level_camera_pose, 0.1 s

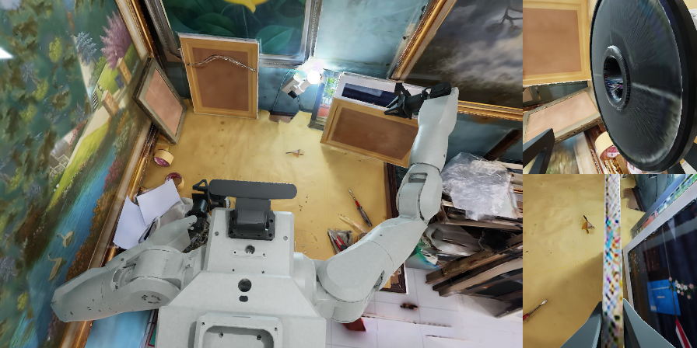R 529 958 834, -64 73 25, 34 -3 94, 15. L -233 1188 584, 6 38 92, -2 92 -38, 89. Camera 1325, 1 87 49, 100 -1 0
R632739459436573525534497594015 L442797396506538592498592462089

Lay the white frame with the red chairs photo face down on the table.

R624734456437571531540495592000
